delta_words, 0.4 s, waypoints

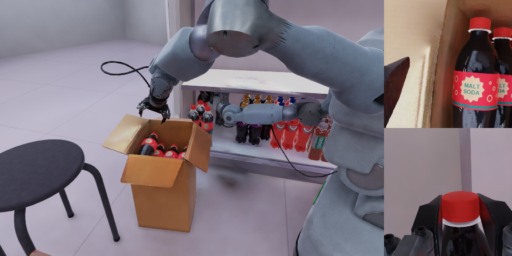R 63 523 1313, -47 -8 88, 88 -1 47, 28. L -164 455 828, -30 83 47, 94 35 -3, 83. Camera 769, 0 51 86, 100 0 0

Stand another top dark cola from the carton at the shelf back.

R left 2 down 16 near 1 tipleft 1 open 28 L right 0 tipaway 0 close 1
